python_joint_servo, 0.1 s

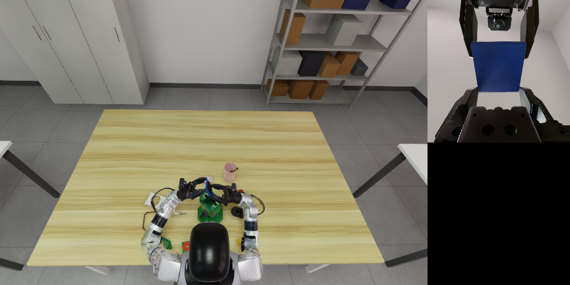R joints -33 -12 -8 0 41 35 72, 290 -12 297, 7 91 42, -98 -1 17, 55. L joints -38 39 -23 2 -84 5 -53, 300 24 341, 12 -81 57, 98 0 -21, 55. Camera -130 5 1116, 65 -2 -76, 0 -100 3
right.servo_j([-0.580, -0.210, -0.147, 0.004, 0.716, 0.609, 1.260])
right.gripper.move(0.055)
left.servo_j([-0.669, 0.689, -0.402, 0.034, -1.465, 0.090, -0.920])
left.gripper.move(0.055)

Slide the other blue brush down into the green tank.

right.servo_j([-0.583, -0.216, -0.146, 0.001, 0.716, 0.614, 1.257])
right.gripper.move(0.066)
left.servo_j([-0.668, 0.690, -0.402, 0.034, -1.467, 0.095, -0.930])
left.gripper.move(0.015)
